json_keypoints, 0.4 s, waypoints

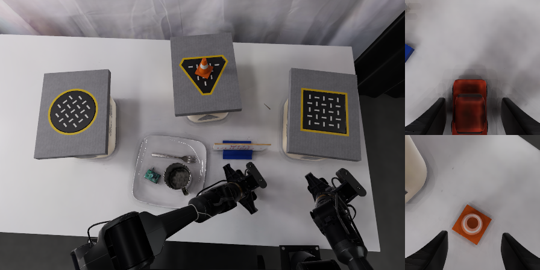R 211 -365 79, 30 -40 -87, -80 -60 0, 53. L 232 -134 18, 25 -42 -87, -85 -53 1, 52. Camera 148 3 859, 29 2 -96, 4 -100 -1
{"right": {"points": [175.1, -317.6, 182.9, 240.2, -343.4, 78.9, 181.7, -387.0, 78.7]}, "left": {"points": [202.0, -83.2, 122.2, 201.7, -153.1, 18.2, 263.2, -114.9, 17.6]}}

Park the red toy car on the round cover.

{"right": {"points": [175.2, -317.6, 183.1, 240.6, -343.2, 79.2, 181.7, -387.1, 78.9]}, "left": {"points": [204.7, -84.7, 118.7, 205.4, -155.0, 15.0, 266.7, -116.2, 14.5]}}
